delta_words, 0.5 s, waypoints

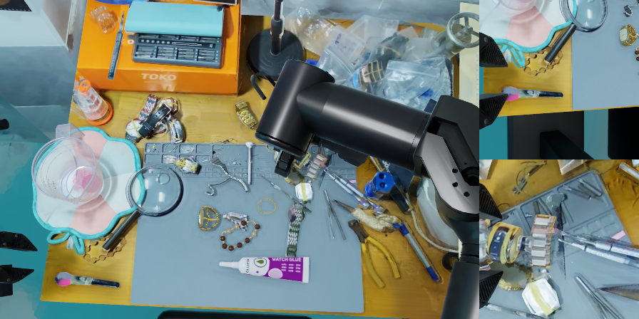R 105 974 293, 1 100 -1, -43 0 -90, 56. L -366 848 71, 43 90 -2, -5 0 -100, 30. Camera 987, 0 96 28, 100 0 0

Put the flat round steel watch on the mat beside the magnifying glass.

R left 4 up 64 near 4 cw 3 close 41 L right 0 open 1
